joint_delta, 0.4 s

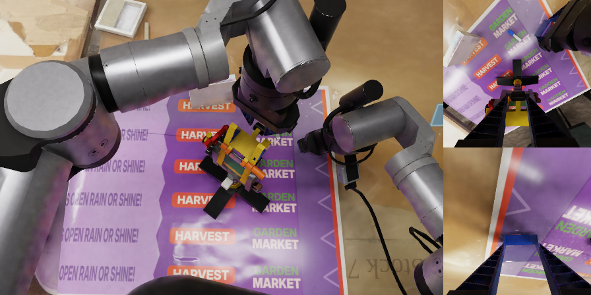R joints -65 -37 60 -57 -70 59 91, 512 -159 24, 16 12 -98, -52 85 2, 58. L joints -102 25 -73 -59 93 89 57, 438 -16 227, 5 -2 -100, -43 -90 0, 33. Camera 153 -4 862, 34 7 -94, 21 -98 0

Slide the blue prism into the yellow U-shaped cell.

R505435491399468527427459 L481510511498512520500501
